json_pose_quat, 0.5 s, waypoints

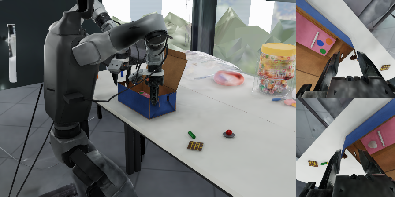R 227 -137 71, -3 -1 -100, 61 79 -3, 42. L 223 90 72, -3 1 -100, -64 77 2, 42. Camera -351 -951 479, 52 77 -37, 83 -56 -1
{"right": {"position": [0.227, -0.137, 0.071], "rotation": [0.010, -0.321, -0.947, 0.010], "gripper": 0.042}, "left": {"position": [0.223, 0.090, 0.072], "rotation": [0.011, 0.338, -0.941, -0.008], "gripper": 0.042}}

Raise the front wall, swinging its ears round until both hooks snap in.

{"right": {"position": [0.230, -0.137, 0.074], "rotation": [0.004, -0.322, -0.947, 0.006], "gripper": 0.041}, "left": {"position": [0.226, 0.088, 0.073], "rotation": [0.007, 0.334, -0.943, -0.002], "gripper": 0.041}}
